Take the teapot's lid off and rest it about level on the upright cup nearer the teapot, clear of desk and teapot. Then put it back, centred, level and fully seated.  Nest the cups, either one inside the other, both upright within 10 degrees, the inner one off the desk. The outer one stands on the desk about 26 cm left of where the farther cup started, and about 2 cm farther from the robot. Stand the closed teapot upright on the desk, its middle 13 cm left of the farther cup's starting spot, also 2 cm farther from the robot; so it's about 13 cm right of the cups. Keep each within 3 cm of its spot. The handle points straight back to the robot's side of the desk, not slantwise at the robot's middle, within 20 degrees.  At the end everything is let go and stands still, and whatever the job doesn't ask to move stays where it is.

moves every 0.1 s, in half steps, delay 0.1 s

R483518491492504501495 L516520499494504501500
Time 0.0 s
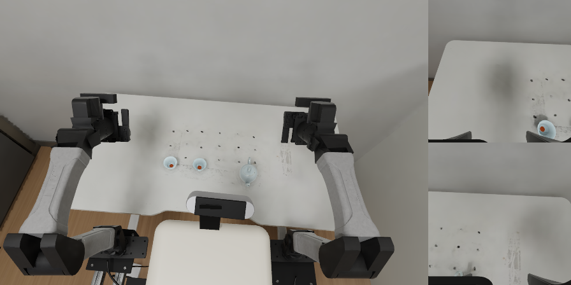C560 R576676358501568573600500499074 L426677358501569572600500498074

R464536481484508501495 L530538495488510501500
R447554471476514502489 L543560492482514502500
R444574461468518501492 L553582489476516502500
R452592452460524502500 L555600487470518503500
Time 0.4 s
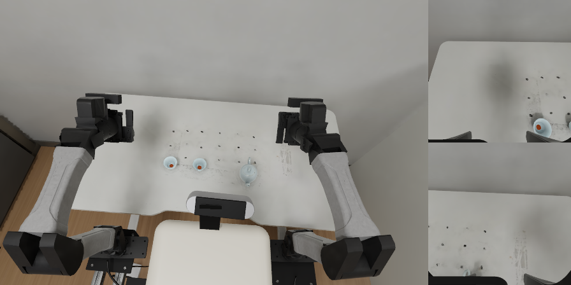C560 R569677358501569572600501498058 L431678358505570571600500493074

R474584456464524499505 L537586487472512502500
R476586454462524499489 L535582487474510504500
R470584450462524499491 L539580487476512504500
R457590448460524500500 L551592481472516506500
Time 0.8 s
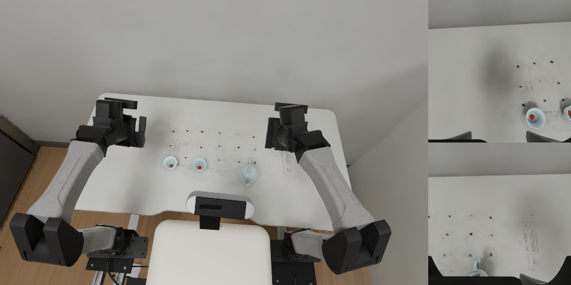C560 R562685354504578563600502491049 L438688358510577563599500485074

R466578453466520499500 L539582483474512506500
R470576452466522499489 L537582483474512506500
R468576451466524499492 L537582483476512506500
R457586446462524499500 L547592482473514508500
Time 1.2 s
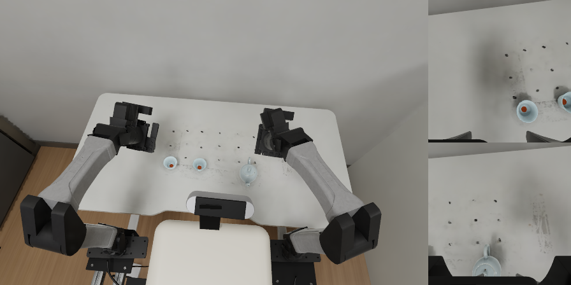C560 R553693350507585552599502484039 L445697357513583554597500476074

R468572453466518499500 L536582481477512508500
R478560458472518498493 L534580479477510508500
R487548463476516500495 L530572481479510508500
R485544465478514500500 L532574481479510508500
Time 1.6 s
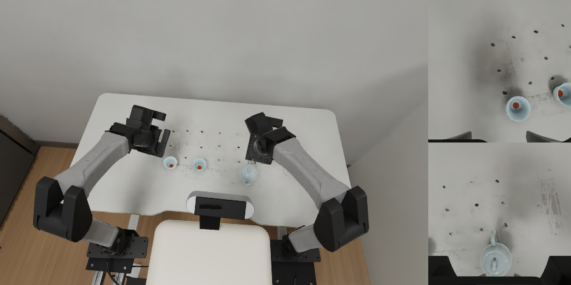C560 R547702345509591541597502477034 L452706355515588545595500469074

R485544465478510498500 L530570481481510510500
R487540469480508498500 L521554484485508507500
R494530472484506497500 L517544488489506507500
R500524476486504497500 L513540491488504505500
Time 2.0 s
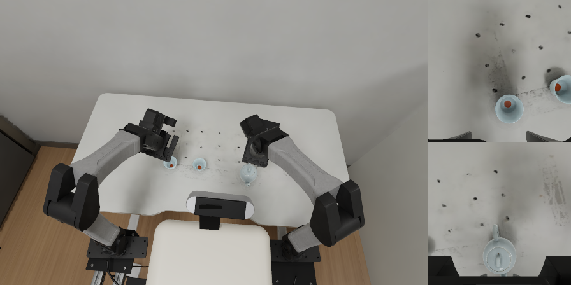C560 R544705344510593536596501472034 L457714354515592537593500463074

R502520478488502497500 L511538491488504505500
R502520480488502497500 L511534491490504505500
R504520480488502497500 L513528493492504505500
R504520480488500497500 L516526495492506505500
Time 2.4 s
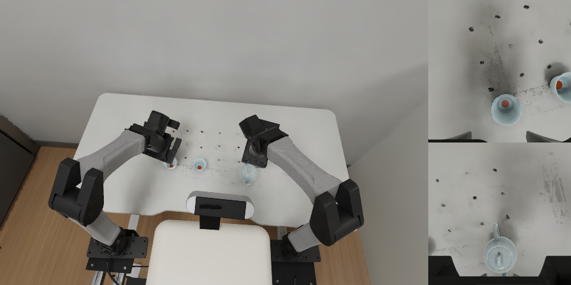C560 R544705343510593535596501471034 L459718353514593533592500462074

R502518482490500497500 L514528495492504505500
R503514486492500497500 L510524495492504505500
R503510490 L504518496494502505500
R503506494 L502514496
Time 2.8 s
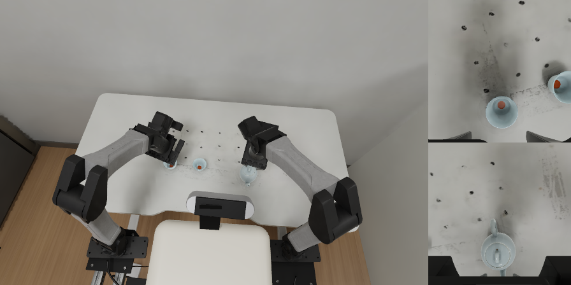C560 R544707341511594531596499471034 L461720353514594531592500460074

R502504498 L502514496
L501514494
L499514494
L499512494
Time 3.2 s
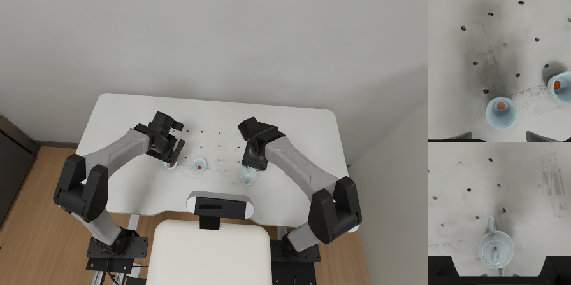C560 R544708340511595530596498471034 L461720353514594531591500459074

L498508496
L498504496
hold
hold
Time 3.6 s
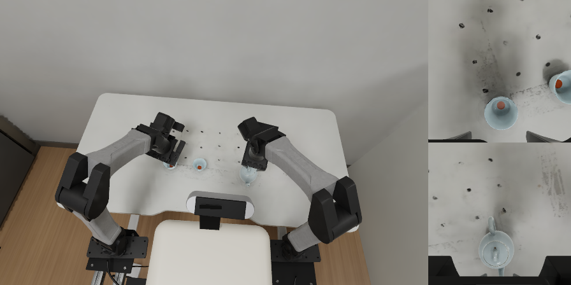C560 R544708340511595530596498471034 L461721353513595530591500459074

R495512507502502502500 L504516502
R491526509502504502500 L508532505
R489540513 L511546511
R490544519 L511552513
R492540527 L509552515
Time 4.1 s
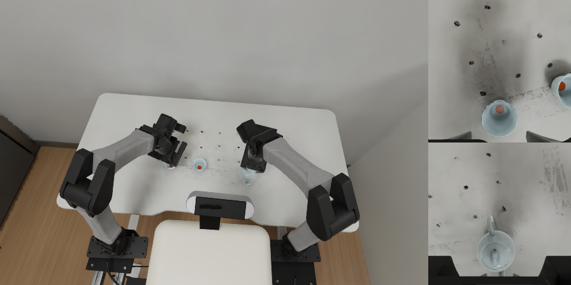C560 R544713340512595528595497469034 L462725353512595528591500459074

R495536531506502503500 L507552513
R496520528508502503500 L503538506
R496508522506500503500 L500524500
R497498516506500503500 L500512498
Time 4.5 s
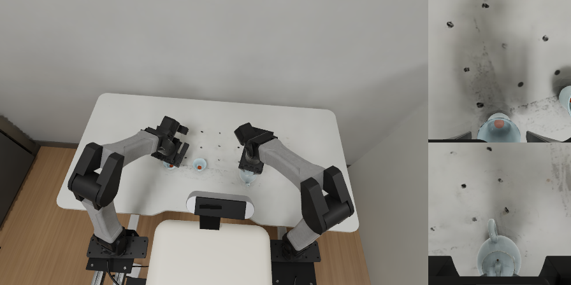C560 R543719342512595528595497469034 L463732356512595529591501459074

R499496514506500501500 L498508496
R501496512 L497508494
R501496510 L497508492
R503496510 L497504494
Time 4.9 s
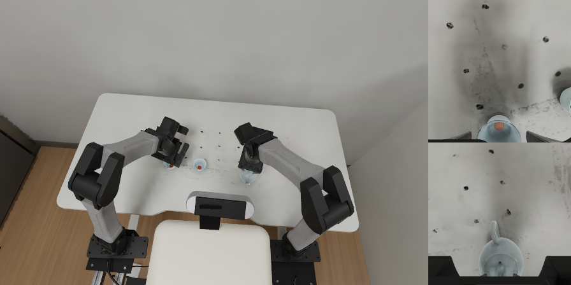C560 R543719343512595529595498469034 L463732356513595530591500459074

R503498508
R503498506502500500466 L500500498500500500470
R502498504502500500466 L500500500500500500470
R502498502500500500481 L500500500500500500483
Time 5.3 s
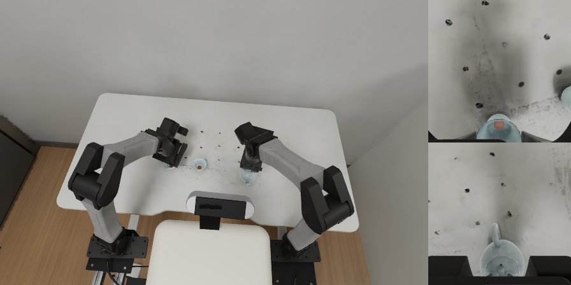C560 R543719343511595530595498469012 L463733356512595529591501459057

R500498500500500500495 L502500500500500498492
R500498500500500500495 L502500498500500498492
R500498500500500500495 L502500498500500498492
R500486504 L496476500
R499472508500496500495 L490450501
R493458509500490500495 L460444504
R487448509500486500495 L437438512
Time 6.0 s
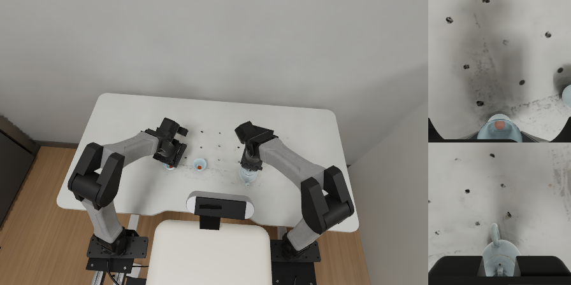C560 R543718344512595530595498469005 L463733355512595529591501459053

R486446501500484500495 L418440523
R462466499498480500495 L410454524
R437486496496476500495 L411468518502506500490
R415498497494474501495 L415474516502510500490
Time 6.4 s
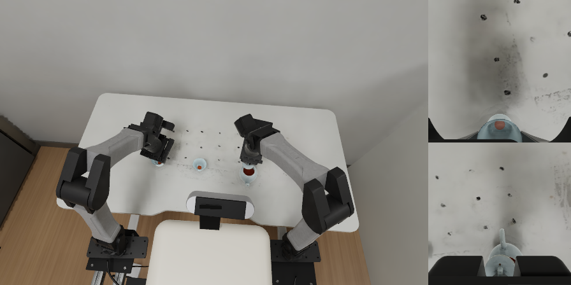C560 R541711347510594533597499474005 L451727356511595529593500463053

R429506496494480499495 L439476511502510500490
R434510498494482499495 L439476511504510500490
R432510500496482500495 L433476512504510498490
R418512505496480500495 L419476515506510497490
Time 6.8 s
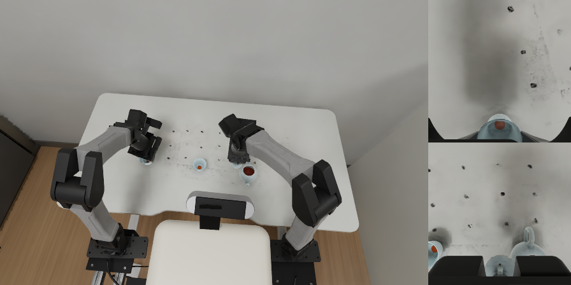C560 R529712348506594533599498487005 L438727358511596527593500463053

R430508502498482500495 L433474514506508499490
R428508502498482500495 L433474516506508499490
R426508503498482500495 L433474518504510500490
R412512508498478502495 L420474523506510497490
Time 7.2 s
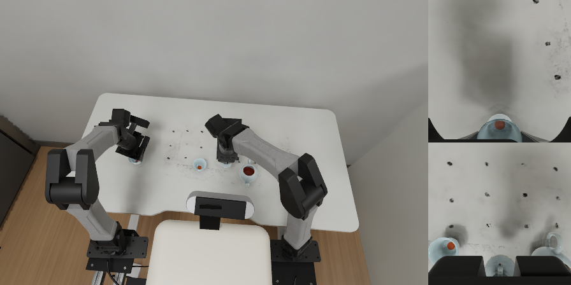C560 R519714350503594533600498495005 L427727359512595527593499462053

R430510500498482500495 L432478522506506499490
R431512496496482500495 L431486518502508500490
R430512500496480500495 L431492512498510500490
R420512505498480500495 L423492517500510498490
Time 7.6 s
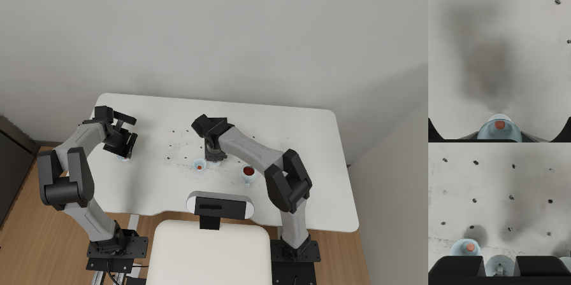C560 R508716352500594534600498504005 L415725361512595530593500462053

R433512496496482500495 L433490514500506500490
R445510489496484498495 L445500511500506500490
R457508488494486497495 L459508510500508500490
R459508494496486498495 L465514509500508498490
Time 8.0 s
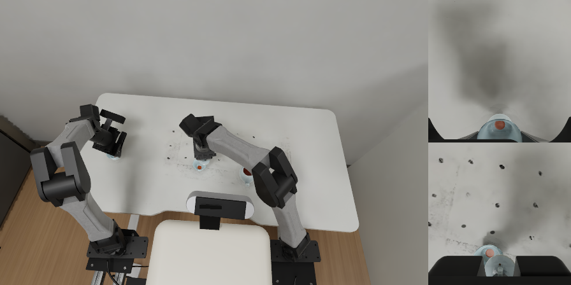C560 R498718354497594534599499512005 L405726362512595529593499462053

R463510491496488498495 L465512511502506498490
R476508484494490497495 L471508515504504500490
R484506483494494497495 L479506518506506501490
R488502483496494498495 L486506521506506501490
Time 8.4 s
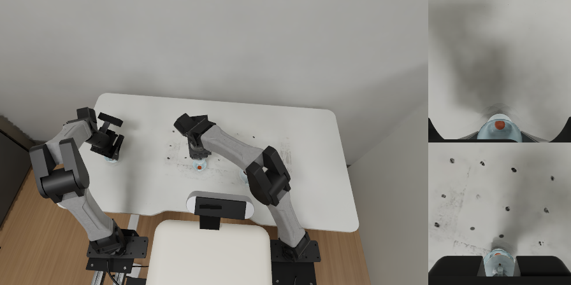C560 R494719355496594534599499516005 L401730361514595526592497461053

R491502485496496498495 L488508519506504501490
R491502485496496498495 L489512515
R491502485 L489514513
R491502487 L491514509
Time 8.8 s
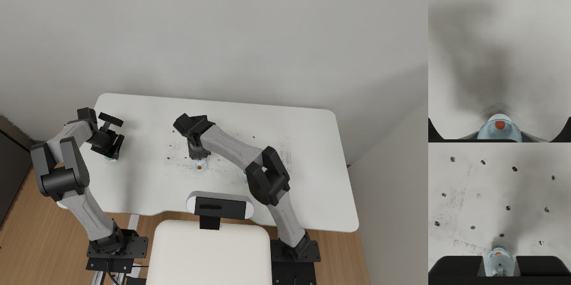C560 R494719355496594533599499516005 L401731363514595528592498460053

R493504491 L492512505
R498504496 L492508501
L492504501
L494504501
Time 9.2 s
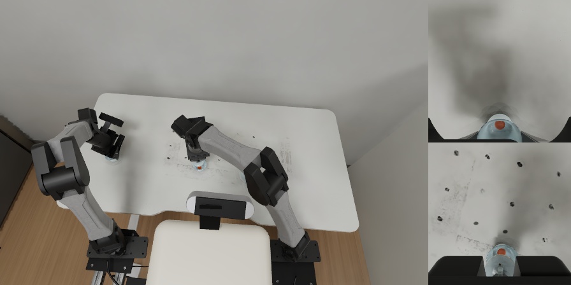C560 R492719353496595532598498518005 L401732364513595529592499460053

L494504501
L494504501
L496502500
hold
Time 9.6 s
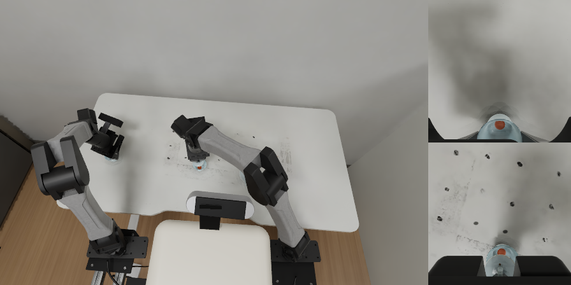C560 R492719353496595532598498518005 L400733364514595529591499460053

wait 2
R502504502
R502510502
R504516502
R504520500
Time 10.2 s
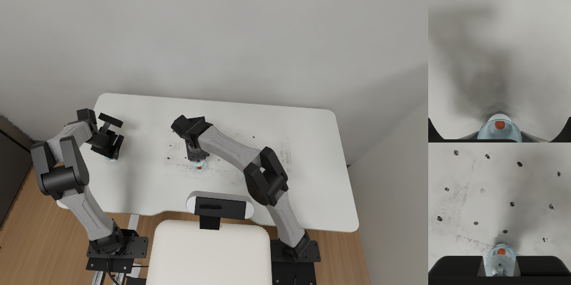C560 R492719353496595532598498518005 L400733364514595529591499459053

R506526499
R506526499
R504520502
R504514502
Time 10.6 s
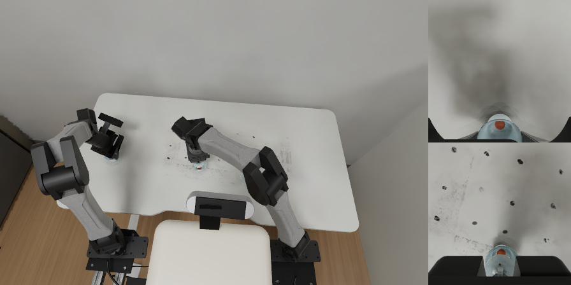C560 R493722353496595532598498518005 L400733364514595529591499459053

R504512502
R506512501
R506512499
R506512499
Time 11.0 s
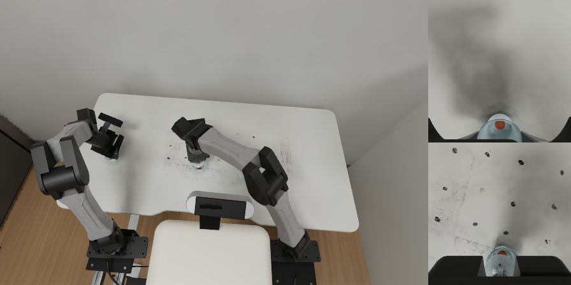C560 R492722353495595532598499518005 L400733364514595529591499459053

R506508499
R502502502
R500504504
R500508504
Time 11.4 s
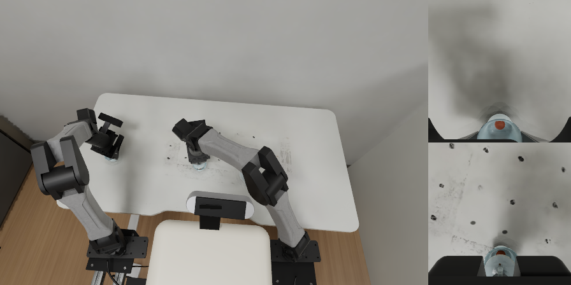C560 R493724353496595532598498518005 L400733364514595529591499459053

R502514502
R504518500
R504518498
R504518498
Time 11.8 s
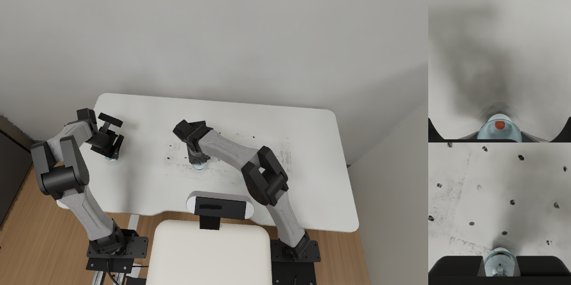C560 R493725353496595532598498518005 L400733364514595529591499459053

R500500500
hold
hold
hold
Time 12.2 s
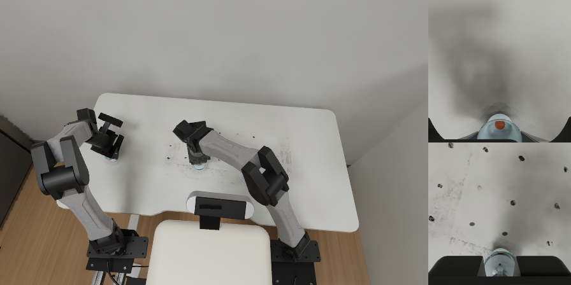C560 R493726353495594532598499519005 L400733364514595529591499459053

hold
hold
R500500500500500500521
R500500500500500500521
R500500500500500500519
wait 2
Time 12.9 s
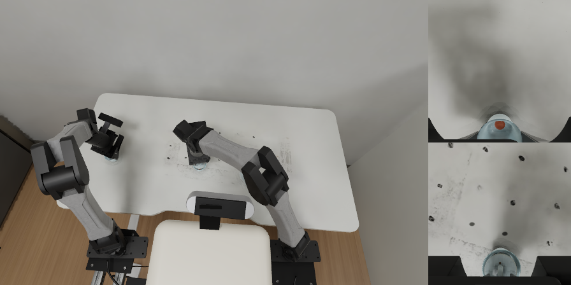C560 R493726353495595532598499519026 L400733364514595529591499459053

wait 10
R500498502
R498496502
R498496502500500500475 L500500500500500500522
R498496502500500500475 L500500500500500500522
R500500500500500500488 L500500500500500500517
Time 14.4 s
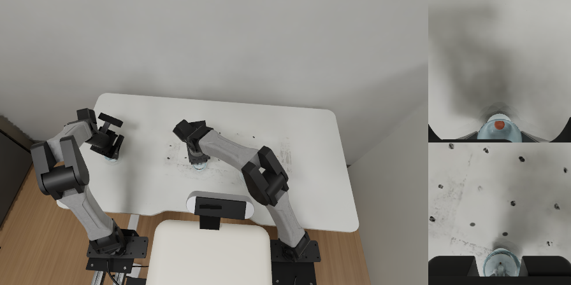C560 R493725353495594532598499519008 L400733364514595529591499459066

hold
hold
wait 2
R498496502 L495476490
R497488506 L492452483
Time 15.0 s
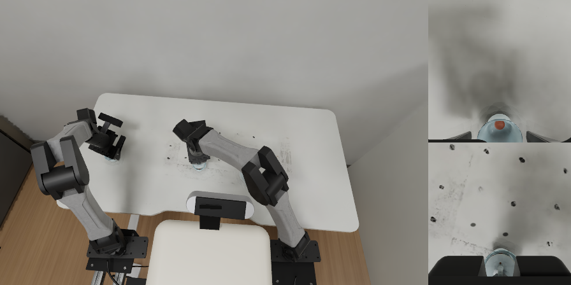C560 R493725353495594532598499519004 L400733364514595529591499459074

R495482507 L510430475
R496478504500504500496 L530414473
R500480502 L540412474506502501500
R506476497498508498496 L564442478
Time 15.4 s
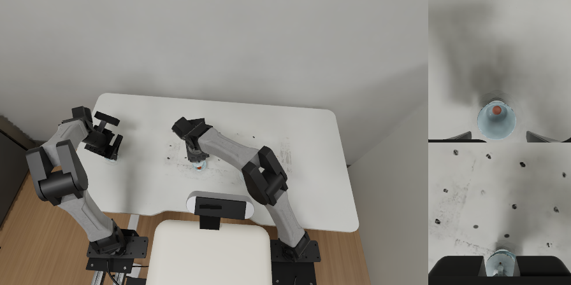C560 R492722354495594533598499518004 L400725360514595528592498460074

R508470497500510498496 L584474478
R512464497500514498496 L598498475
R512468499500512498496 L576506475
R536468495502516498496 L569502484
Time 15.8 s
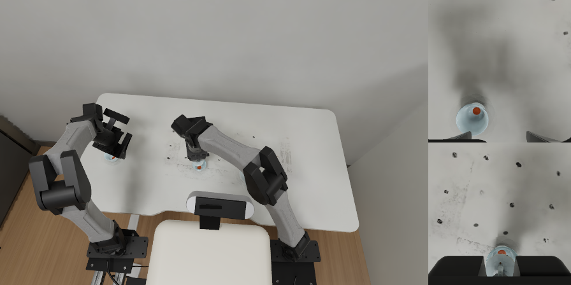C560 R492719353496595531599499515004 L412720358515595528590499457074

R560466493502520500496 L571496490504494500500
R581462487504524500496 L583496489506496501500
R566456494506520501496 L572496492
R560452497510522505496 L570496492506496499500
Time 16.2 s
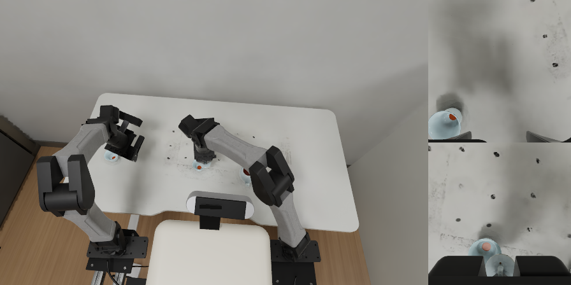C560 R501719351502596528600496506004 L424720356514595526590498457074

R562460495510524505496 L572498494506494499500
R579468485508526503496 L582498491504494500500
R560470495510522503496 L572498492504496500500
R558472499512520503496 L569498490506494499500
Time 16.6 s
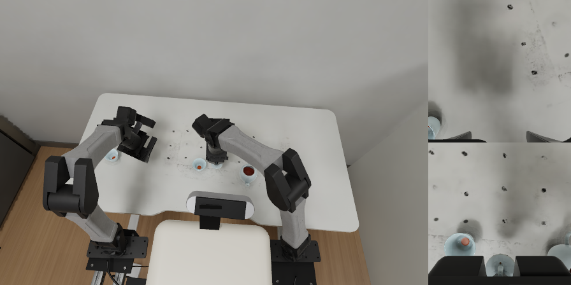C560 R513715348505596527600496495004 L436720355514595526590499457074

R560474497512520505496 L571498490506492499500
R575478489510520503496 L581500489506492499500
R562476495510518503496 L569498490504496498500
R558476499512516503496 L568500492504494498500
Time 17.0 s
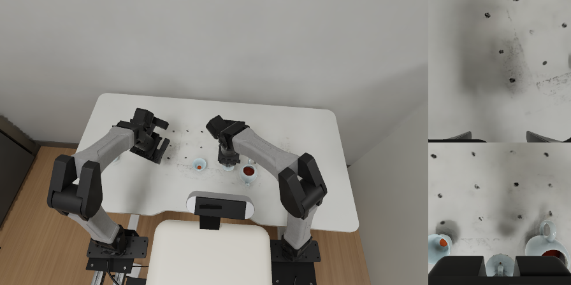C560 R524714346508596527599496486004 L448720354514595527590499457074

R558480497512516503496 L572500494504494500500
R573484489510518503496 L584502497504494500500
R560484495510516503496 L574500499
R546482498510514503496 L572502500504496498500
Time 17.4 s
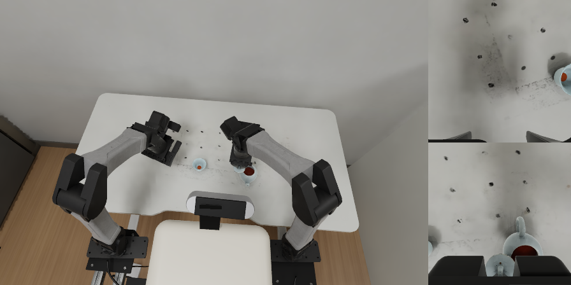C560 R533713344510596527598496478004 L457720352513595527590500457074

R532484501510510503496 L566502500504494500500
R530488499510508503496 L566502502504494500500
R530488499510508501496 L566502498
R522488500510506501496 L550502498
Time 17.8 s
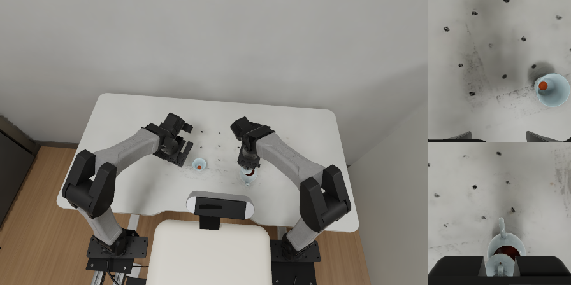C560 R540713342512596527596496471004 L469721351513595528590500457074

R512486503510504501496 L538502499
R507488505510502501496 L532502499
R505488506510502501496 L530502497
R505488506510502501496 L528502496
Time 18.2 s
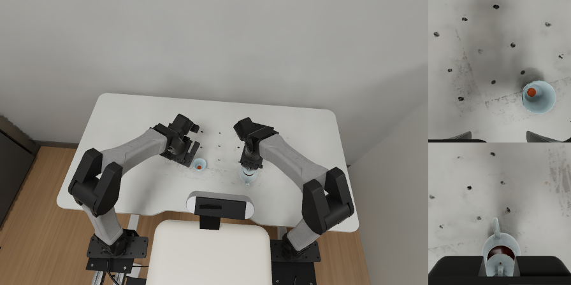C560 R542713342512596527595497470004 L474721351513595529591500459074

R505488506508502501496 L526502494
R505488506508502501496 L524502494
R505488506508502501496 L524502494
R502494504 L519504492
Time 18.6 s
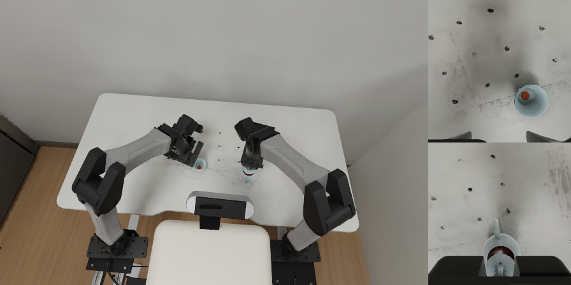C560 R542712342511595529595498469004 L478721351513595530591500459074

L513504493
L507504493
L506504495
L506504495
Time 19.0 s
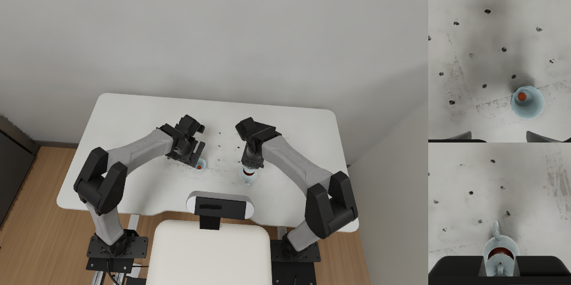C560 R543711343511594531595499469004 L479721351513595530591500460074

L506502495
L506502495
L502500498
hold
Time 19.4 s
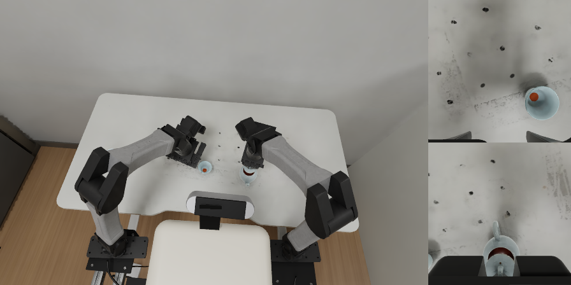C560 R543711343511594531595499469004 L480721350512595529591501459074

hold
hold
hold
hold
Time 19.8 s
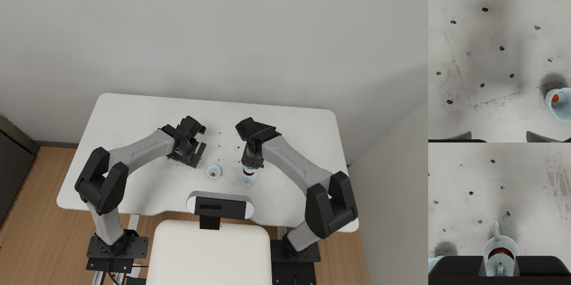C560 R543711343511594531595499469004 L480721350512595529591501459074

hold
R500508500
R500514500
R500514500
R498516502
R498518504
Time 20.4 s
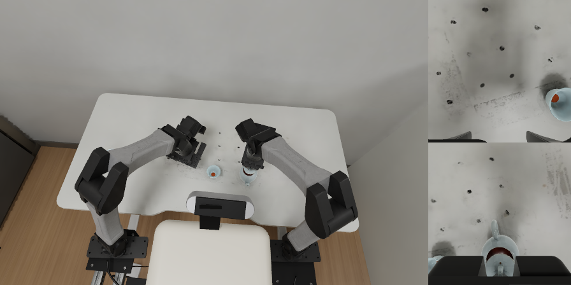C560 R543712342512595531595498469004 L480721350512595529591501459074

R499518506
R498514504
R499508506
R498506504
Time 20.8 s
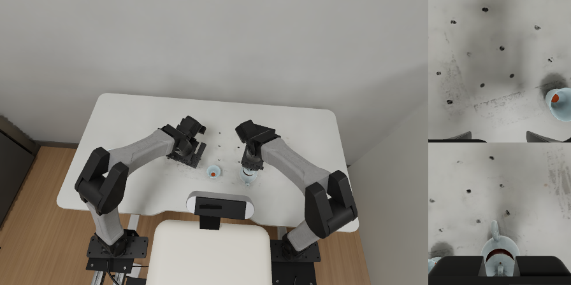C560 R543714342511594531595499469004 L480721350512595529591501459074

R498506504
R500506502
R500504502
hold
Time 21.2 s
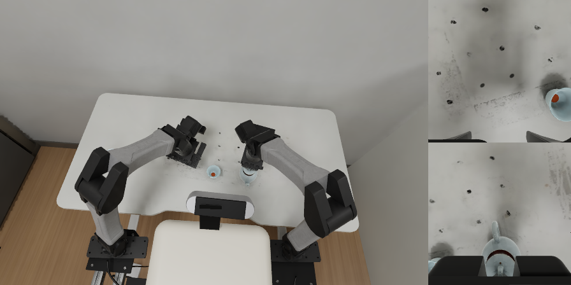C560 R543714343511594531595499469004 L480721350512595529591501459074

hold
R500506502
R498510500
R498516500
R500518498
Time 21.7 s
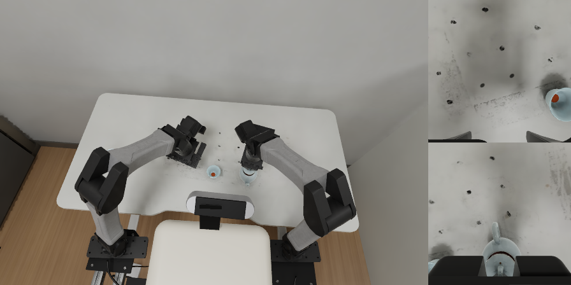C560 R543715343511594531595499468004 L480721350512595529591501459074

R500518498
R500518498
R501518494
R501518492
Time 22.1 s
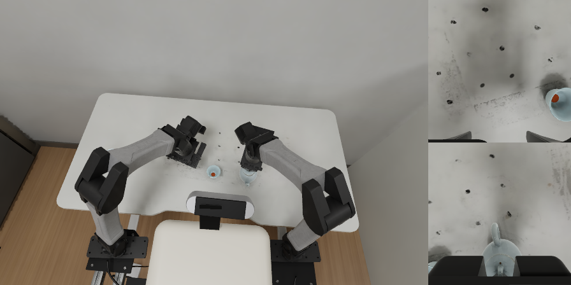C560 R543718343511594531595499468005 L480721350512595529591501459074

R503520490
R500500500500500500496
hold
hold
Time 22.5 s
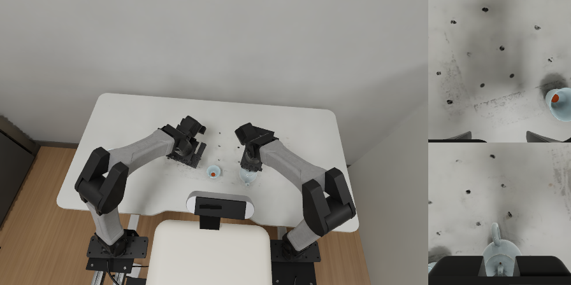C560 R543718343511594532595500468005 L480721350512595529591501459074

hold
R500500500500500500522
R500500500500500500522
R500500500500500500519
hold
